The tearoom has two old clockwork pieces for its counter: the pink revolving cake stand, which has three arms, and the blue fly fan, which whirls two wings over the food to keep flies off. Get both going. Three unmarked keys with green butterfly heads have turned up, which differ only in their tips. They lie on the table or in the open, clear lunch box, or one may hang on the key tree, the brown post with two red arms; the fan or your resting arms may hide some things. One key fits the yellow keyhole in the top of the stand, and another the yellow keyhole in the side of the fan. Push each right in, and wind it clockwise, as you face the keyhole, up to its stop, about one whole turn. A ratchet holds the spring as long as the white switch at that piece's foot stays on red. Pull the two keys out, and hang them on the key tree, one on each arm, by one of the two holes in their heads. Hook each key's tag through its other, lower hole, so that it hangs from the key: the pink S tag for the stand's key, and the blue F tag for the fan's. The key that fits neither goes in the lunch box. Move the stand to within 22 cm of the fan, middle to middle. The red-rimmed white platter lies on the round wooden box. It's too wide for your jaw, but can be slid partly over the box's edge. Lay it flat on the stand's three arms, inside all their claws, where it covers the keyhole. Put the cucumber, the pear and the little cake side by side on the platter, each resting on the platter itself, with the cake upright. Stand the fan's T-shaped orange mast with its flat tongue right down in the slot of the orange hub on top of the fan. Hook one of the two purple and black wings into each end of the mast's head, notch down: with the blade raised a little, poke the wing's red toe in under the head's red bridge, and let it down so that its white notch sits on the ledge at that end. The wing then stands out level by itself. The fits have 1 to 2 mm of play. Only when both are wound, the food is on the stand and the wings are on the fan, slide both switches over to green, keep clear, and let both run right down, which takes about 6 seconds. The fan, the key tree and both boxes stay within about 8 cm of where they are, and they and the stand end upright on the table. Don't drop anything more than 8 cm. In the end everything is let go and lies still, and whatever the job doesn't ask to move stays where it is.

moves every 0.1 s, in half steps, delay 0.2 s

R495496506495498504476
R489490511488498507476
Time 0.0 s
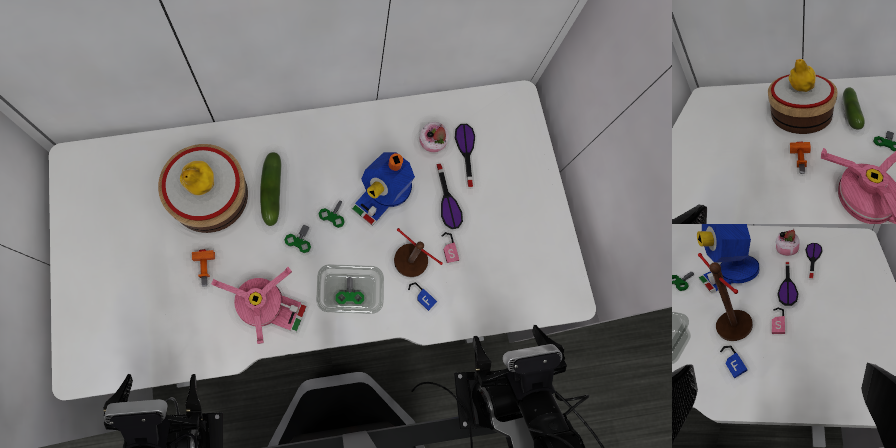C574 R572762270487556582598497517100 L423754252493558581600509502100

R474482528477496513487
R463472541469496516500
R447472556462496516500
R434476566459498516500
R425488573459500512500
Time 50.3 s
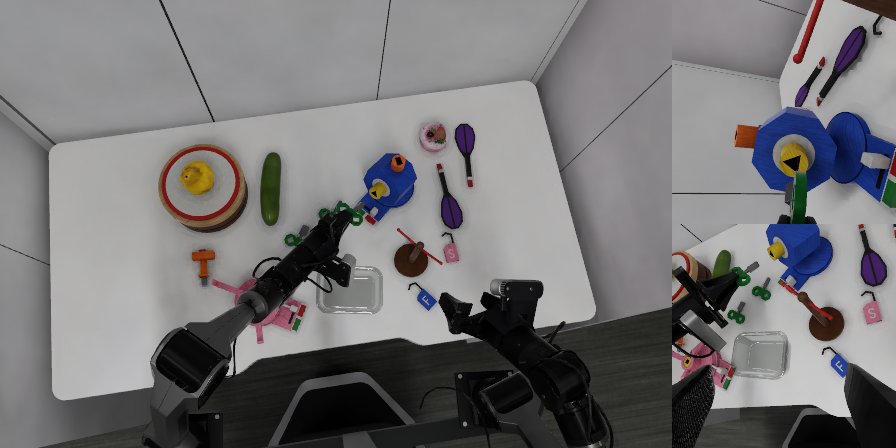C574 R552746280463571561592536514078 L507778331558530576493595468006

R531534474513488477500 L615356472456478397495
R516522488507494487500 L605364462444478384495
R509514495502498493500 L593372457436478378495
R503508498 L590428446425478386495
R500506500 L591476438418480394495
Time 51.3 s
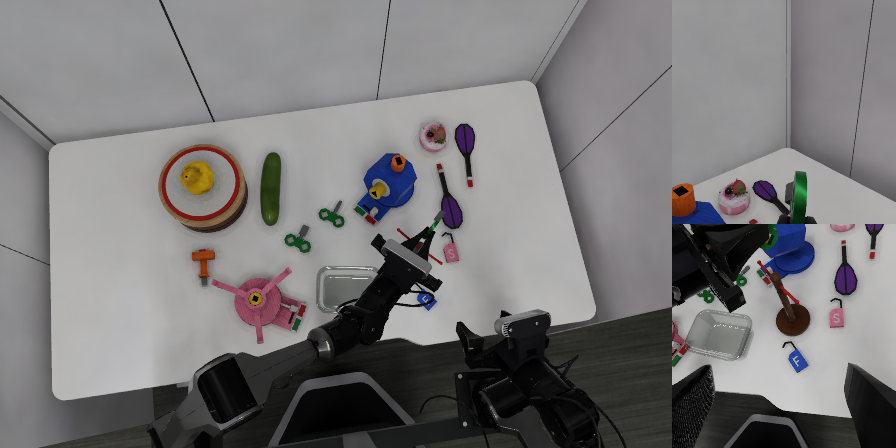C574 R558752275468569565595521525078 L545763314556528578581499442006

R503506500 L553584434469506496495
R501506502 L540566447477506500495
R500506500 L527578454478506504495
R500504500 L510576470483506508495
L497574482485506509495
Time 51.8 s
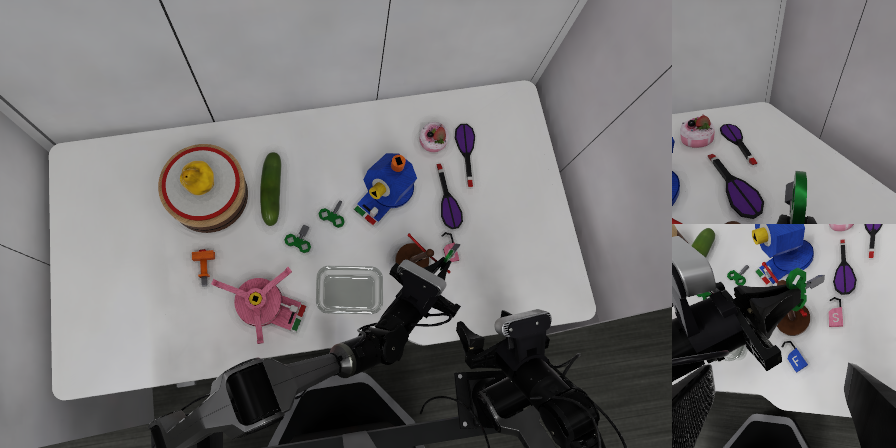C574 R559752275468569565595521524078 L553774305558537572581485443006

L493572488487506513495
R497504500 L495570486489506516495
R497504500 L493568488491506515495
L495570486491506515495
L495570486491506515495
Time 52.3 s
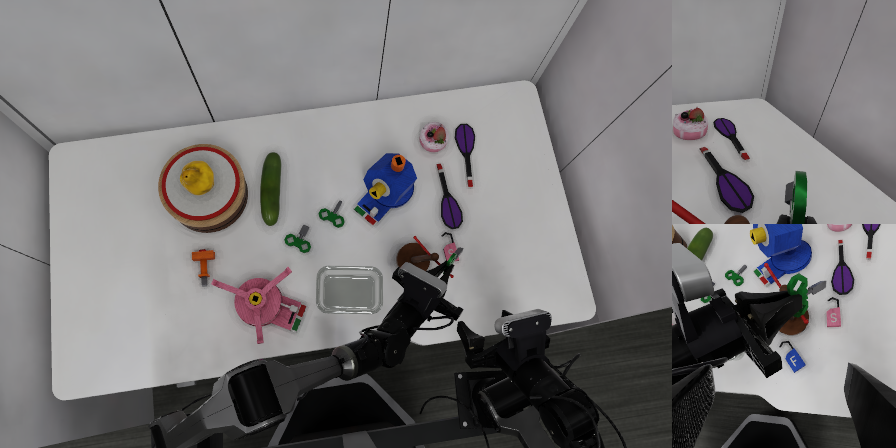C574 R559752275469569565595520524078 L553774304559537572580481443006

L493570488489506516495
L493570488489506516495
L493570488489504516495
L493570488489504516495
L493568488491506517495
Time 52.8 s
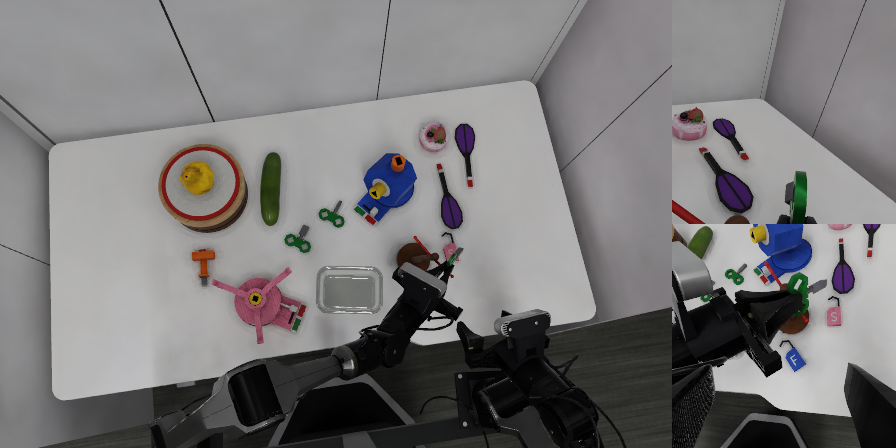C574 R559752275468569565595520524078 L553774304560536572580481443006

L495570486489506516495
L495570486489504516495
L493570488489504516495
L493568488489506516495
L495568486489506516495
L500500500500500500495
hold
L500508497
L502512496
L504514492
L504510492
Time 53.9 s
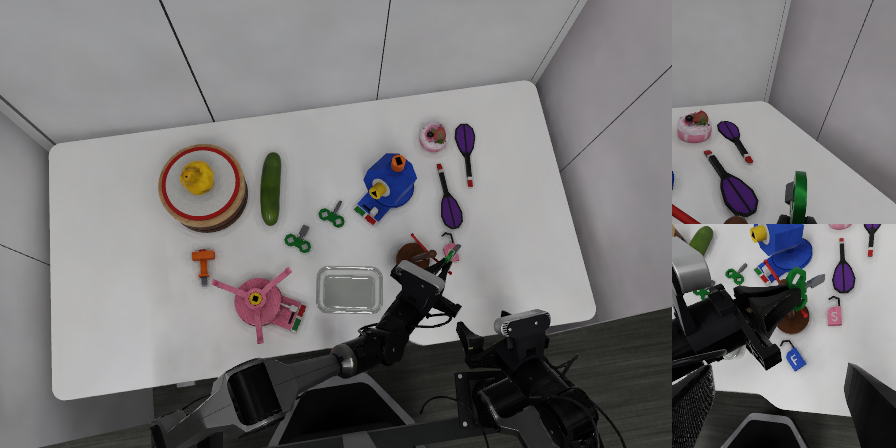C574 R559752275468569565595520524078 L552774305559536573581481444006

L502504496498502501495
L500500497500500500495
L502502496
L505504494
L505504491
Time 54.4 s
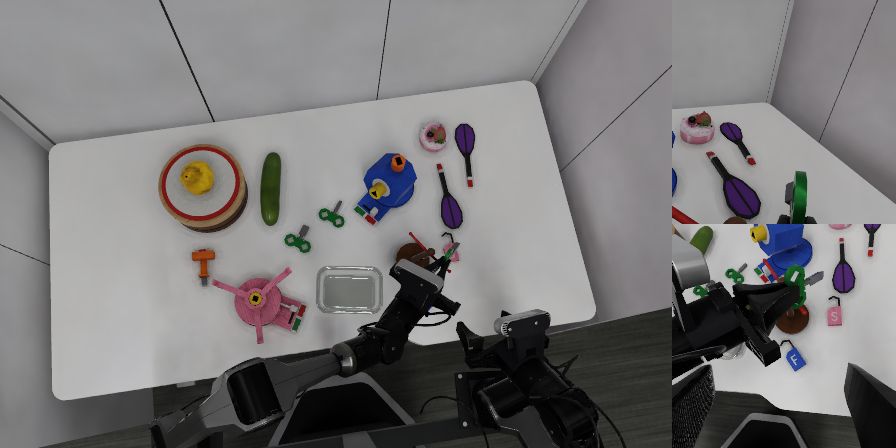C574 R559752275468569565595520524078 L551774306558535574581481445006

L507504490
L507504490
L507504490
L507504490
L507504490
L507504490
L507504490
L507504490
L507504490
L507504492
L505504494
L504502495
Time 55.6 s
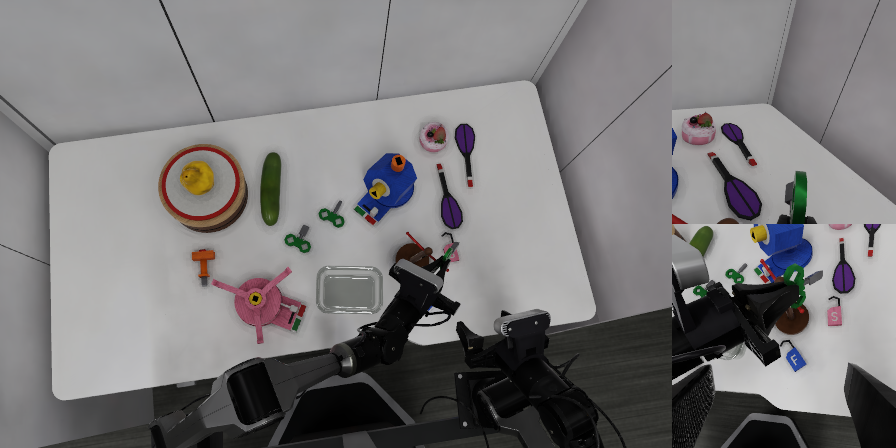C574 R559752275468569565595520524078 L552774306558535573581480445006

L503502498
L503502498
hold
hold
hold
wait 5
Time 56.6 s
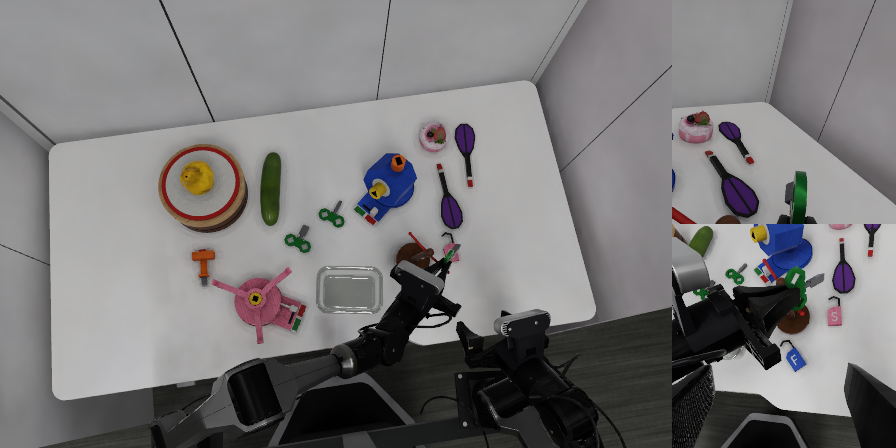C574 R559752275468569565595520524078 L552774305558536573581481445006

hold
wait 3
L506518488495504504495
L513534475492506506495
L512552473491506512495
L506570475491506517495
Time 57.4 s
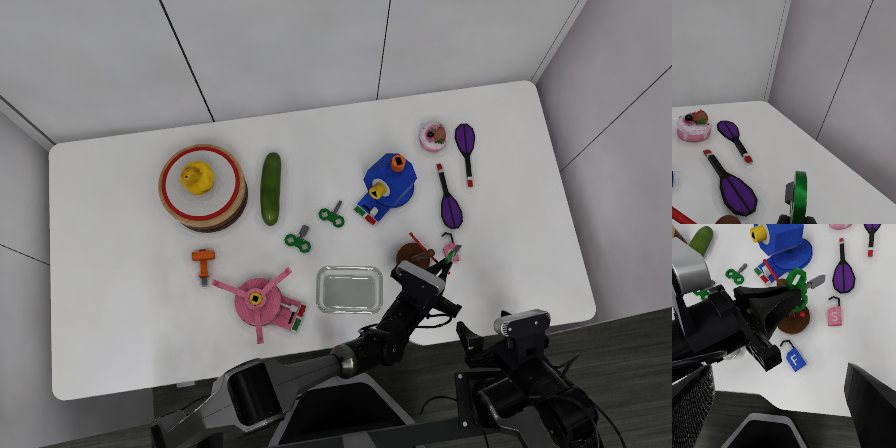C574 R559752275468569565595520524078 L553774304559536572580480444006

L491566492492504516495
L476562508494502515495
L474560512494500512495
L473558514494498512495
L471558512491498512495
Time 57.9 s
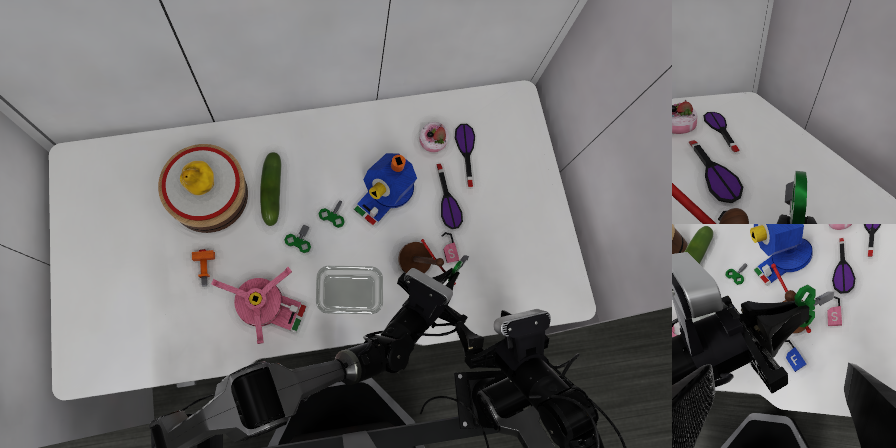C574 R559752275468569565595520524078 L556775300562538569578482440006

L473558511491496512495
L473558511493496513495
L473558511493496513495
L474558512493496513495
L474558512491496512495
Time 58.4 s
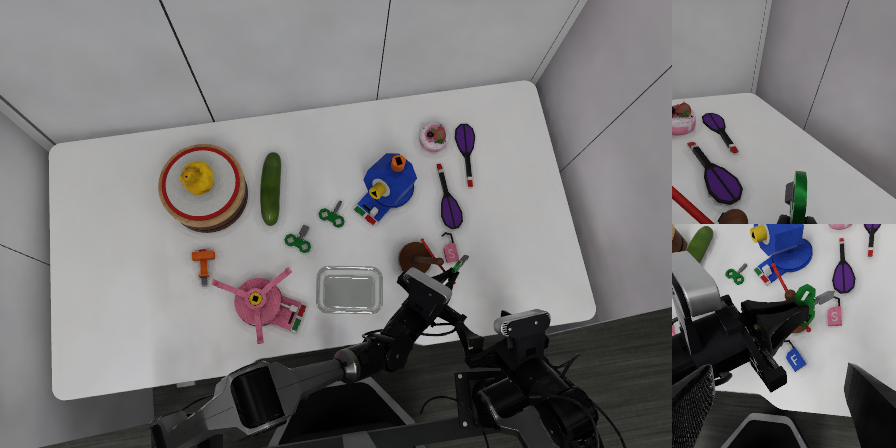C574 R559752275468569565595520524078 L556775300562538569578482440006

L474558512491496512495
L474558512491496512495
L473558511491496512495
L474558512491496512495
L474558512491496512495
L475558509491496512495
L474558512491496512495
L500500500500500500495
hold
L497506502
L495508506
L495508506
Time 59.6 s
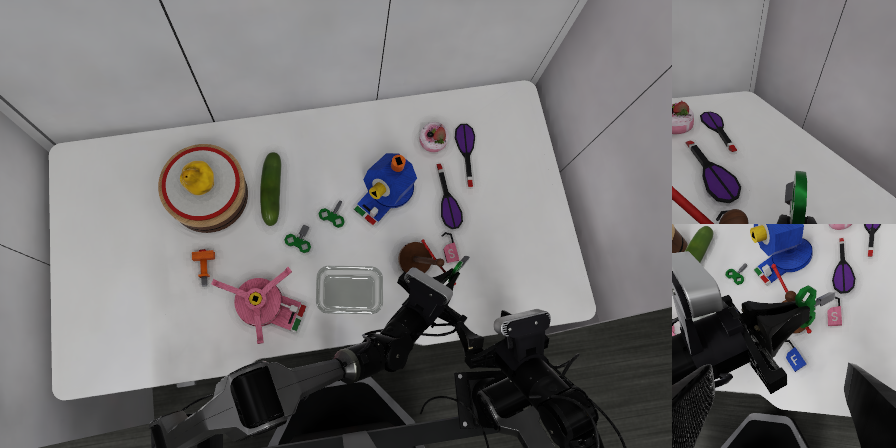C574 R559752275468569565595520524078 L556776300562538568577482439006

L495506504
L498502501500500500495
L500500500
hold
hold
hold
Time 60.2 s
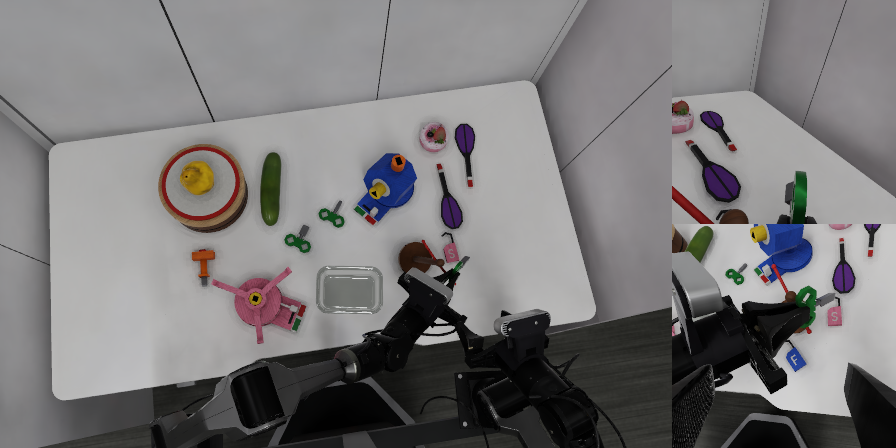C574 R559752275468569565595520524078 L556776300562539568577482439006

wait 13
L496498505
L492494509
L490492513
L487490515
L487488515
L487490513
L487492510
L491494505
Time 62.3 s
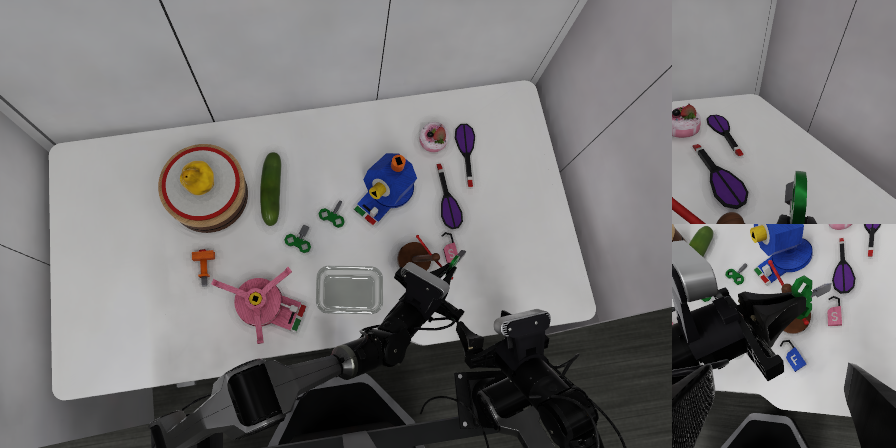C574 R559752275468569565595520524078 L554774304561538570579482441006

L492494503
L491494505
L492492503
L494492505
L494492505
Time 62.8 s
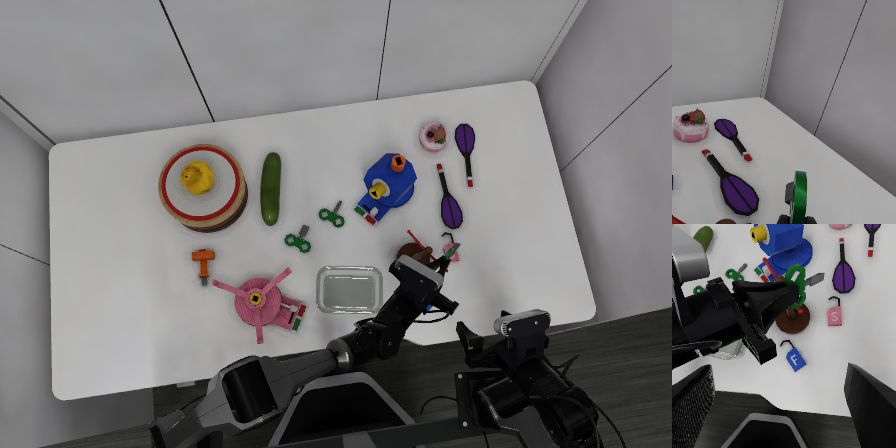C574 R559752275468569565595520524078 L551773307561538570579482441006

L490492507
L487492510
L487490510
L492492503
L496490501
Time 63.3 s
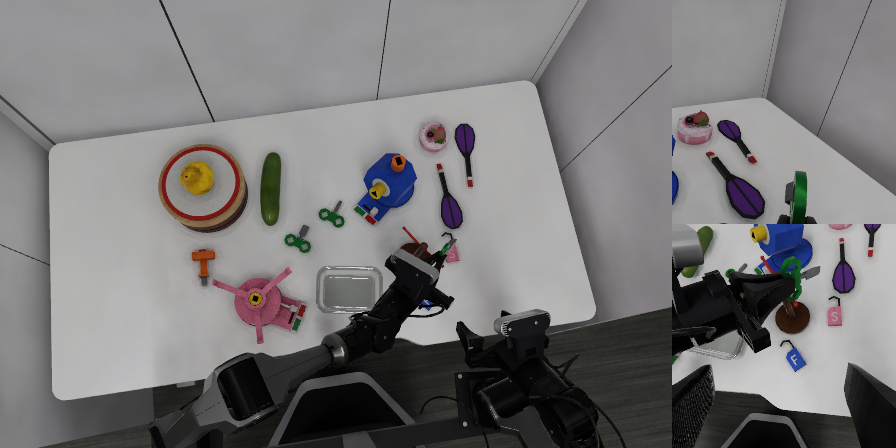C574 R559752275468569565595520524078 L549773309561539569579482441006

L496486501
L497480500
L497474500
L497474500
L497474500
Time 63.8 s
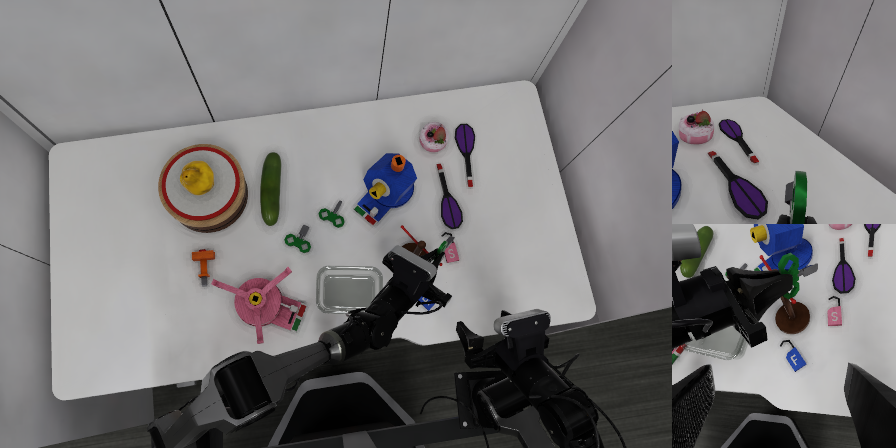C574 R559752275468569565595520524078 L549773309561540568578482440006

L498476501
L500476500
L500476500
L500476500
L500476500
L500476500
L500476500
L498480501
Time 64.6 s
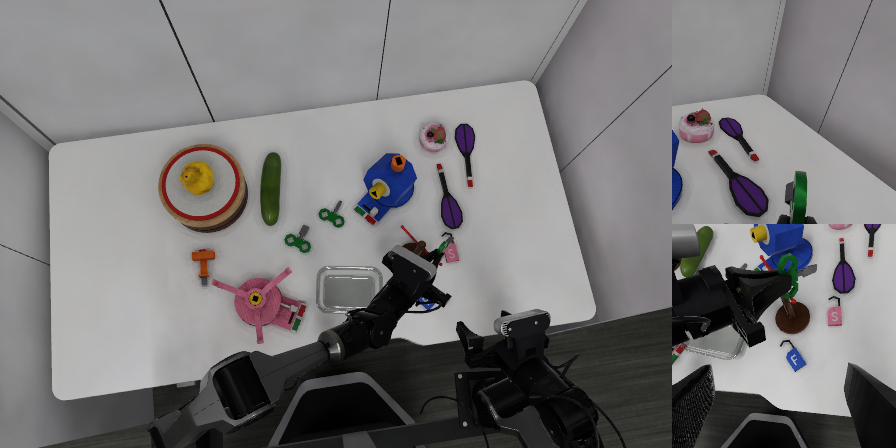C574 R559752275468569565595520524078 L549773309562541567578482440006

L498486501
L500492503
L500494503
L500494503
L500492500
L500492500
L500494500
L500494500
L500492500
L500492500
L500494500
L510486493502502496495
L519478483501506492495
L530486467501508489495
L540496454500512487495
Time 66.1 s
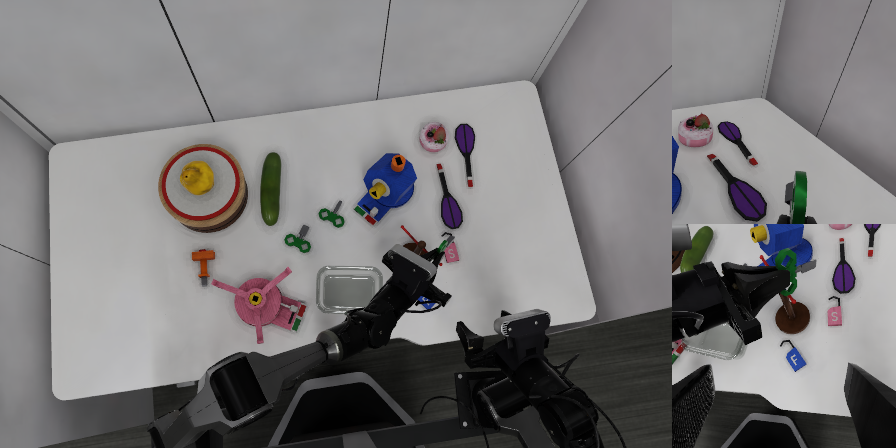C574 R559752275468569565595520524078 L549771309562540567577481440006

L538524448498512494495
L531554451497512502495
L518572461497510510495
L510576470497510512495
L498554491500506510495
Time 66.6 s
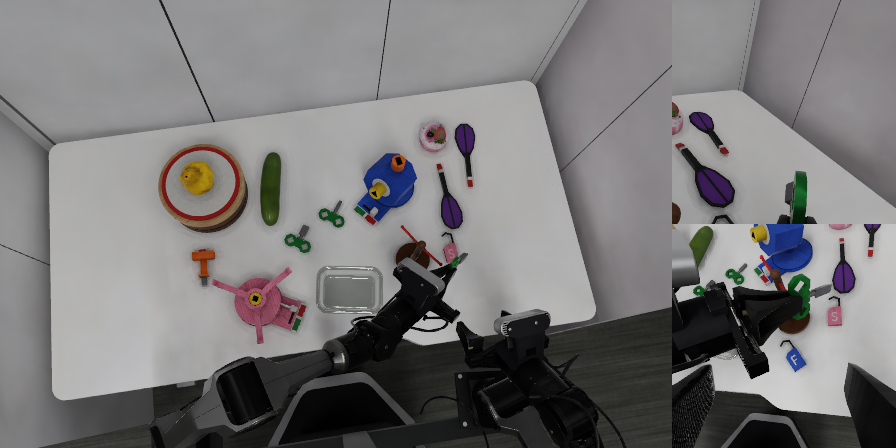C574 R559752275468569565595520524078 L554776300568540561572478434006

L489534506502504506495
L485518517
L483512521
L488506514
L496502505
